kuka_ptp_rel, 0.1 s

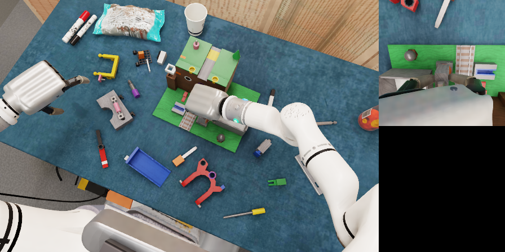R joints 56 -106 50 -48 -34 -38 -112, 381 12 63, -4 -12 -99, 6 99 -12, 20, tips -4 75 124, -2 120 131, -9 86 77, -27 86 72, -46 90 69. L joints -8 -61 8 -99 106 86 26, 259 328 185, 34 -16 -93, 84 -39 38, 95, tips -3 42 134, -3 153 143, 10 86 85, 28 87 81, 46 93 78. Camera 132 -46 767, 28 11 -95, 39 -92 0

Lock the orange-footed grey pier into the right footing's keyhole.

R: PTP_REL {A1 0.08, A2 -0.56, A3 0.07, A4 0.98, A5 -0.04, A6 -0.28, A7 -0.51}
R: GRIP(0.0)
